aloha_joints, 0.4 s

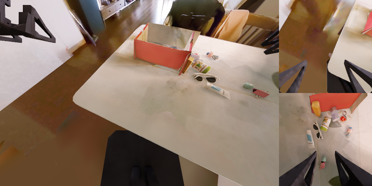R joints -113 79 106 -88 -104 52 79, 488 -407 168, 18 35 -92, 88 -47 -1, 49. L joints 85 -74 -65 132 78 56 -89, 477 333 195, 51 0 -86, 1 -100 0, 99. Torso joints 160. Base. Camera 217 26 328, 50 -1 -87, 0 -100 1
[1.479, -1.287, -1.135, 2.300, 1.353, 0.982, -1.546, 0.99, -1.978, 1.378, 1.851, -1.539, -1.823, 0.912, 1.380, 0.49, 0.160, 0.000, 0.000, 0.000]

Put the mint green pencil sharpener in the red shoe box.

[1.479, -1.287, -1.135, 2.300, 1.353, 0.982, -1.546, 0.99, -1.982, 1.470, 1.860, -1.540, -1.797, 0.950, 1.427, 0.48, 0.160, 0.000, 0.000, 0.000]
